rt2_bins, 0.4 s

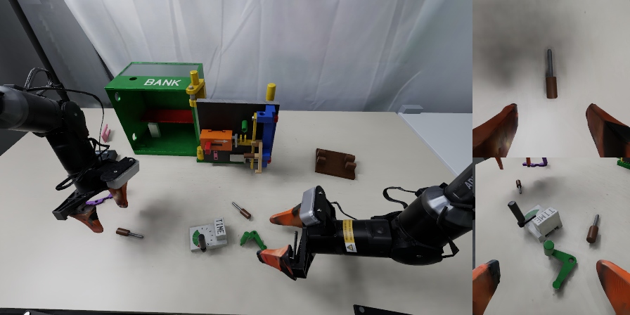R 185 -86 64, 25 84 -49, 86 -42 -28, 99. L 239 267 60, -30 -15 -94, -94 24 26, 66. Camera -14 -12 481, 72 0 -70, 0 -100 0

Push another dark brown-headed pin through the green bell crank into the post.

0 128 128 128 128 128 128 0 123 126 114 130 128 132 177
